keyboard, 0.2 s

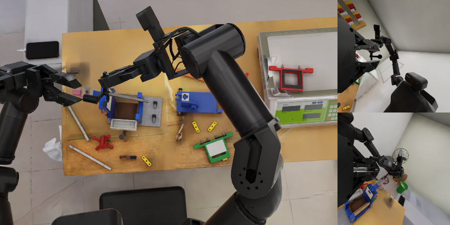R -172 756 249, -89 42 -18, 22 74 63, 11. L -251 758 217, 88 -32 -35, -8 63 -77, 36. Camera 1113, 0 98 21, 100 0 0

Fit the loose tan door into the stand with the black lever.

R> a2 f1 w3 k2 q1 x11
